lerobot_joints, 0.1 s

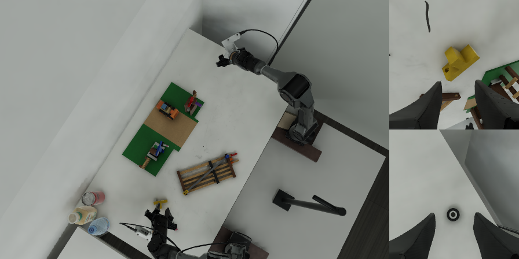R joints -14 115 -75 -15 25 27, 458 -440 54, 43 -25 -86, -50 -87 0, 44. L joints 21 103 -56 -51 51 -30, 353 293 62, 31 -50 -81, 93 0 36, 38. Camera 291 131 1440, 8 -14 -99, -86 -50 0
{"right_j1.pos": -13.9, "right_j2.pos": 115.2, "right_j3.pos": -74.9, "right_j4.pos": -15.5, "right_j5.pos": 25.2, "right_j6.pos": 27.2, "right_grip.pos": 50, "left_j1.pos": 20.6, "left_j2.pos": 103.3, "left_j3.pos": -55.8, "left_j4.pos": -50.6, "left_j5.pos": 51.5, "left_j6.pos": -29.9, "left_grip.pos": 43}

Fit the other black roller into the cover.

{"right_j1.pos": -13.9, "right_j2.pos": 115.2, "right_j3.pos": -74.9, "right_j4.pos": -15.5, "right_j5.pos": 25.2, "right_j6.pos": 27.2, "right_grip.pos": 50, "left_j1.pos": 23.4, "left_j2.pos": 103.9, "left_j3.pos": -54.0, "left_j4.pos": -57.1, "left_j5.pos": 52.6, "left_j6.pos": -35.6, "left_grip.pos": 43}
